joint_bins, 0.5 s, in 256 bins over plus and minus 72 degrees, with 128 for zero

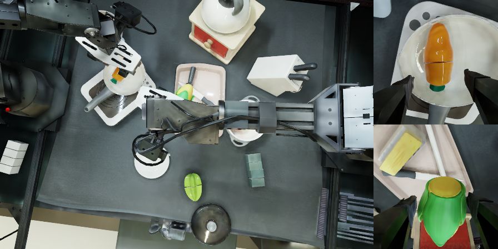R joints 5 38 -35 -13 92 -64, 10 39 126, 25 -9 -96, 34 94 0, 47. L joints 21 -6 37 1 61 -48, 94 220 90, -2 4 -100, -38 -93 -3, 48. Camera -109 7 709, 12 1 -99, 13 -99 0

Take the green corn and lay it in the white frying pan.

128 135 115 128 134 127 178 124 159 65 116 170 122 255
